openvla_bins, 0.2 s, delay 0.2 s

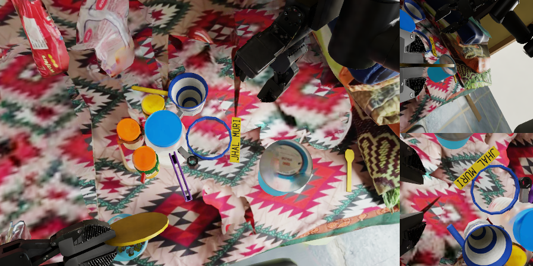R 113 -101 775, -24 41 88, -67 -72 15, 43. L -149 173 578, 89 -24 39, 18 97 17, 5. Camera 865, 0 -35 -94

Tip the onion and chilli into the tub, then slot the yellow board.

124 123 130 126 127 135 130 132 123 129 129 122 138 0
